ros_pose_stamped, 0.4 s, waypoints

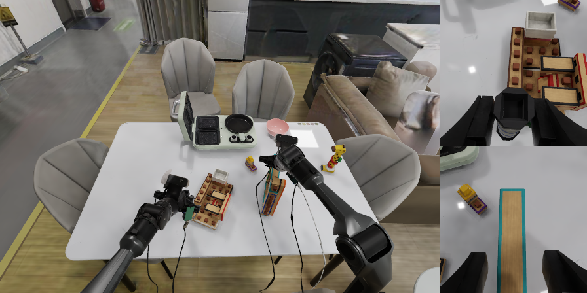R 435 -176 236, 55 -15 -82, -28 -96 -1, 43. L 321 175 205, 67 -25 -70, -36 -93 -1, 27. Camera -74 79 875, 69 -4 -73, -3 -100 2
right_pose: {position: {x: 0.4347, y: -0.1757, z: 0.2362}, orientation: {x: 0.945, y: -0.135, z: 0.296, w: 0.035}}
right_gripper: {position: 0.0429}
left_pose: {position: {x: 0.3210, y: 0.1745, z: 0.2045}, orientation: {x: 0.905, y: -0.172, z: 0.383, w: 0.066}}
left_gripper: {position: 0.0270}

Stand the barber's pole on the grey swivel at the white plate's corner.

right_pose: {position: {x: 0.4346, y: -0.1754, z: 0.2362}, orientation: {x: 0.945, y: -0.136, z: 0.296, w: 0.034}}
right_gripper: {position: 0.0434}
left_pose: {position: {x: 0.3327, y: 0.1668, z: 0.1986}, orientation: {x: 0.901, y: -0.166, z: 0.394, w: 0.075}}
left_gripper: {position: 0.0127}
